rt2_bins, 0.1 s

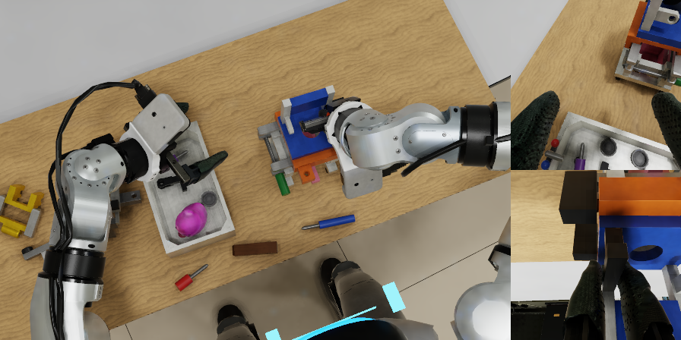R 315 -126 154, 50 -5 -86, 8 100 0, 10. L 357 45 155, 22 -79 -58, -97 -26 -1, 73. Camera 85 78 951, 24 -10 -97, -38 -92 0

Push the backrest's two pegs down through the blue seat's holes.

0 128 128 127 128 128 128 171 128 128 128 128 128 128 0
